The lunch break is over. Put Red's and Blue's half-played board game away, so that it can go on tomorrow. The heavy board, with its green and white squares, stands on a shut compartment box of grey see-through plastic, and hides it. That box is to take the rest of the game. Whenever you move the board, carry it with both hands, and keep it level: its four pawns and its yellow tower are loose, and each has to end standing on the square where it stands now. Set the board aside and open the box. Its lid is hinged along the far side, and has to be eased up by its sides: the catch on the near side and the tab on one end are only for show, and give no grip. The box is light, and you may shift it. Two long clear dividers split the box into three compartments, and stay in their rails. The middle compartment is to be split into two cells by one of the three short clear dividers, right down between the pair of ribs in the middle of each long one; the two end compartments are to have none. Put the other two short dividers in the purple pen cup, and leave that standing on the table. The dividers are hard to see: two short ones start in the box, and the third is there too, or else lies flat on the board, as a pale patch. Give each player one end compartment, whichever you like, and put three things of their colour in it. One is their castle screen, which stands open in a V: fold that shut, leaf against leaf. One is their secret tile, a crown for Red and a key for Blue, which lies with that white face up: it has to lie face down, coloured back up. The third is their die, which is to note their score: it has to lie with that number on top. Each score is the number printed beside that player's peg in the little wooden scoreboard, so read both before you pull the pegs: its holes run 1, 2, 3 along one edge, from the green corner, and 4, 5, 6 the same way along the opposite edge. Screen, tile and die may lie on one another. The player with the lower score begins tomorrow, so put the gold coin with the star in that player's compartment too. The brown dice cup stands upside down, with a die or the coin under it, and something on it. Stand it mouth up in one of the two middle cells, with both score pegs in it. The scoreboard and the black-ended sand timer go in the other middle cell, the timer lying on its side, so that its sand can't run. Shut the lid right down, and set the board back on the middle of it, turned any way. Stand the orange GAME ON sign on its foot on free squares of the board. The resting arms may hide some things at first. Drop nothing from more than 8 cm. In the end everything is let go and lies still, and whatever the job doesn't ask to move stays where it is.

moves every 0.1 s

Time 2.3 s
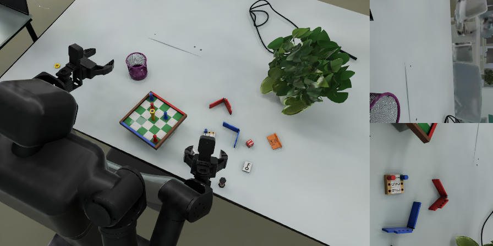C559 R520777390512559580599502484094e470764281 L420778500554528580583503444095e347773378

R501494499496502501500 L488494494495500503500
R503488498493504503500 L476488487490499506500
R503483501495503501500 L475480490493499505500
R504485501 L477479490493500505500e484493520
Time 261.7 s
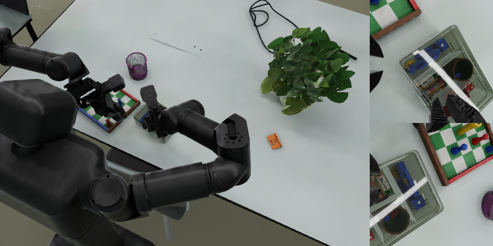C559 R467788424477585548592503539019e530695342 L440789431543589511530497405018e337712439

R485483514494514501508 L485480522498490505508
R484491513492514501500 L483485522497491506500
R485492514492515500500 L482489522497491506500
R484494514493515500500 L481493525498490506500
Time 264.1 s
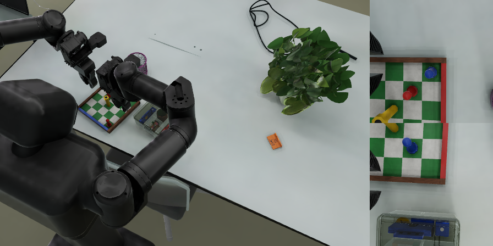C559 R439789440501600501581500441024e498711380 L403788467501600501578499438023e336703440

R496500504498504501500e495510501 L495505503499498502500
R498499503e497511499 L496505502
R498498502 L498503500
R499497502 L499502500
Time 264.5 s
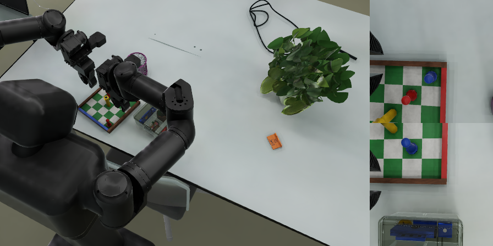C559 R438790440500600499579499439024e497714380 L403789468500600500579500439023e337703440

R500497502 L499502500
R500497502 L499502500
R500497502 L499502499
R500497502 L499502499
R500498502 L500502500
R500498502
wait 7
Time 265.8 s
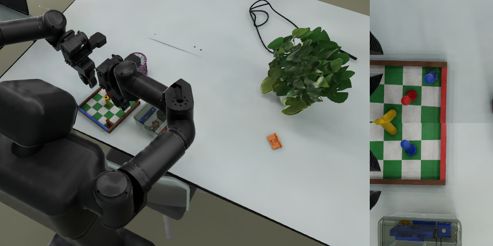C559 R438789441500600500579500439024e496714380 L403790468500600500579500439023e337704440

hold
R500513500 L499513500
R500524500 L499523500
R500528497 L500525498
R500516498 L501513499
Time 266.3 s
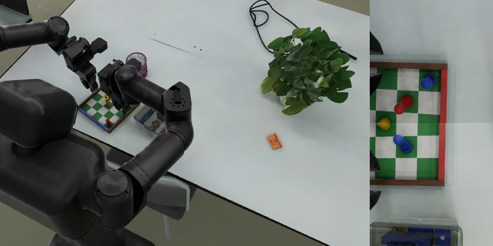C559 R438796441500600500579500439024e495717380 L402798468499600500579501438023e338707440

R500513499 L501510499
R500513500 L502511501
R500515497 L501512500
R500512498e498511497 L501509500
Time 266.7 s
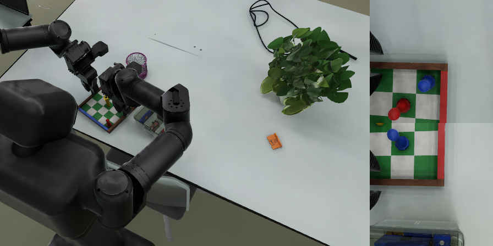C559 R438801441500600500579500439024e494719380 L402802468499600500579501438023e339709440

R500510499e498511497 L501507500
R498508499 L502506500
R499507499 L502505500
R499507499 L502505500
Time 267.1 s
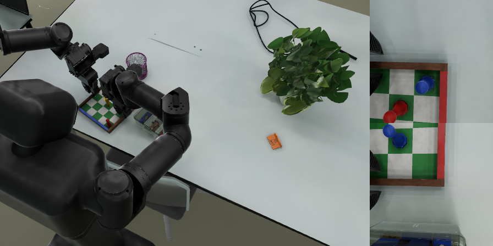C559 R438803441500600500579500438024e493721380 L402805468499600500579501438023e339710440

R500508499 L501505500
R500507499 L501503500
R500504499
R500502499
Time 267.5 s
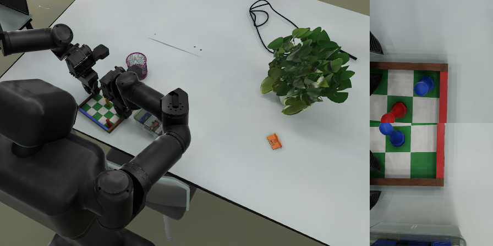C559 R438805441500600500579500438024e493722380 L402806468499600500579500439023e340711440

R500502499
R500502499
hold
hold
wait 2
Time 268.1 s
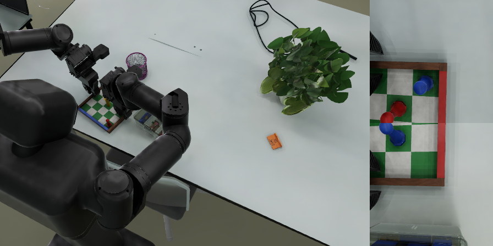C559 R438805441500600500579500439024e493722380 L402806468500600500579500439023e340711440

R500500500501501500477 L500500500500500500477
R500500500501501500477 L500500500500500500477
R500500499500500500484 L500500500500500500484
R499500500500500500492 L500500500500500500491
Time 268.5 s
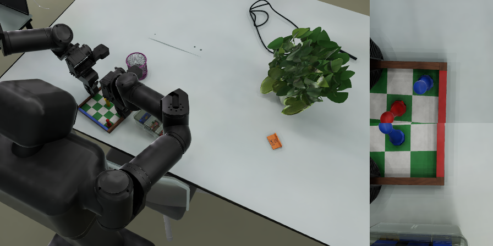C559 R438805441500600501578500438009e493722379 L402806468500600500579500439009e340711440

R499500500500500500492 L500500500500500500491
R499500499500500500492 L500500500500500500491
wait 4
R500497500 L500497500
R500494500 L500494500
R500493500 L500493500
R500492502 L500492502
R502482501 L503482501
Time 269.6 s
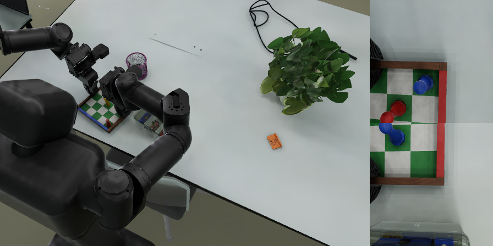C559 R438803440500600500579500438009e494721379 L402804467499600499579500439009e339710440

R505471499 L506471500
R510468499 L511468500
R512470498 L513471498
R515472496 L516473496
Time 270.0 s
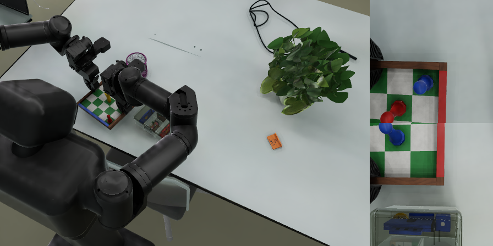C559 R442793439500600500579500438009e500717377 L406793465499600499579500439009e340706440

R518472495 L519472495
R521482494 L522482494
R523492493 L523492493
R522497491 L523498491
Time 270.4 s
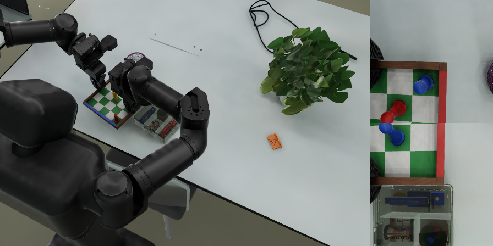C559 R451788435500600500579500438009e507714373 L415788462500600499579500439009e344703441

R522497492e516489488 L523498492
R523497492e516487488 L523498492
R523497492 L523498491
R523497491 L522498491
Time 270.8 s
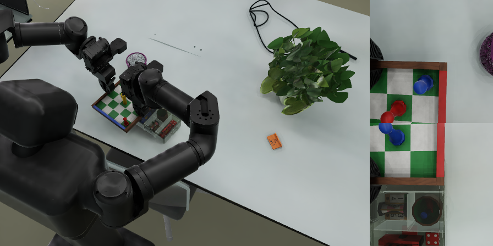C559 R460787431500600500578500438009e514711367 L424788458500600500579500438009e351704442

R522498491 L522499491
R523498492 L523499492
R523498492 L523499492
R523497492 L523498491
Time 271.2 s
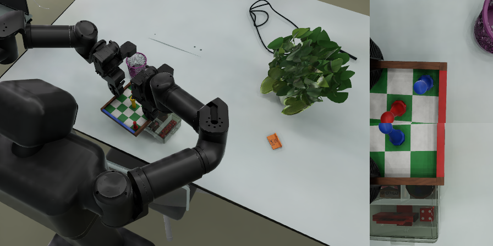C559 R469788427500600500578500438009e519710361 L434788454500600500579500438009e359704442

R522497492 L522498491
R523497493e510489487 L522498492
R523497493e510488487 L523498492
R524497492 L523498491
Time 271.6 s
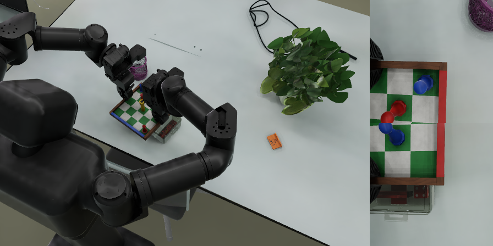C559 R478787423500600500579500438009e524707355 L443788450500600500579500438009e366705442

R523497492 L523498491
R522497493 L522498492
R520497494 L519498493
R512497497 L511498496
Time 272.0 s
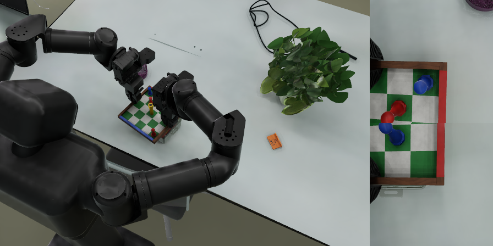C559 R486787420500600500579500438009e527706349 L451788447500600500579500438009e373705440

R510497498 L510498497
R511497498 L510498497
R509497499 L508498498
R506499500 L506500499
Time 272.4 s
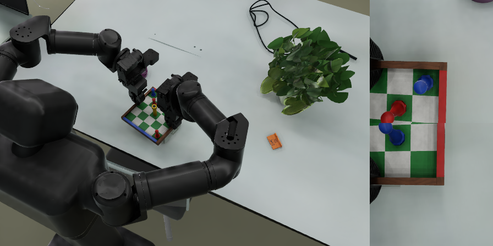C559 R490787418500600500579500438009e528705347 L454788445500600500579500438009e376706440

R506500500 L506501499
R505500500 L504501499
R503501501e500495502 L502502500
R501503502e499496503 L501504501
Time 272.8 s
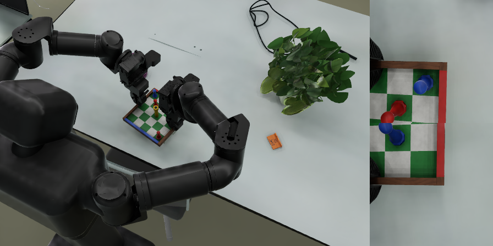C559 R491789418500600500579500438009e528705346 L455789445500600500579500438009e378706439

R501503502 L501505501
R501504502 L500505502
R500502502 L500503501
R500501502 L499502501
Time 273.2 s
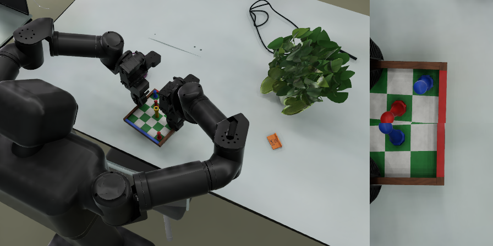C559 R491790418500600500579500438009e528705347 L455790445500600500579500438009e378707439

R500501502 L499502501
R500501502
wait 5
R500501501500499500516 L499502501500500500514
R500501501500499500516 L499502501500500500509
R500500501500500500514 L499501500500500500507
R501500501500500500506
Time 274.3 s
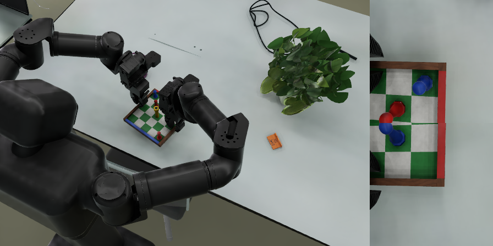C559 R491790418500600500579500439023e528705347 L455791445500600500579500438017e378707439

R501500501
R500500501
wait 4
R501488501 L500489500
R501477501 L500478500
